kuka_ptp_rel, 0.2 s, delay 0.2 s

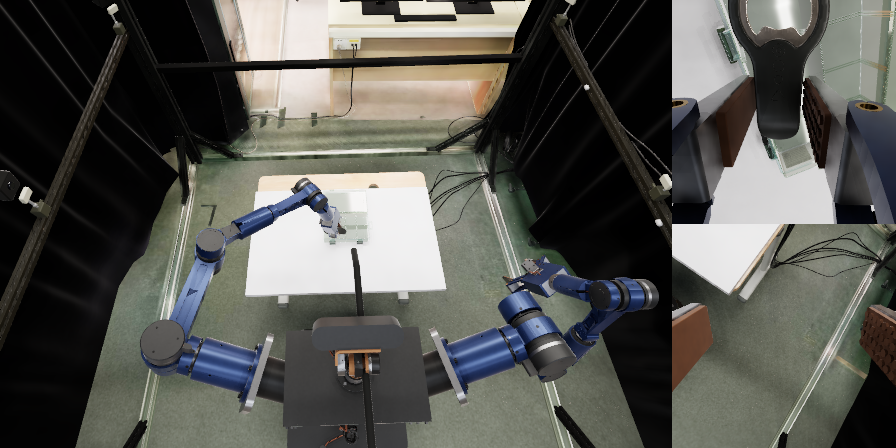R joints -103 80 148 -98 132 -36, 244 -512 366, 52 4 -86, 51 -82 27, 75. L joints 3 88 -40 84 -57 55, 550 13 94, 21 -20 -96, 93 -25 26, 28. Camera -144 39 1370, 49 -1 -87, -3 -100 0

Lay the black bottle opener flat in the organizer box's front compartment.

L: PTP_REL {A1 -0.18, A2 0.68, A3 0.45, A4 0.58, A5 1.08, A6 -5.13}
L: GRIP(21.9)
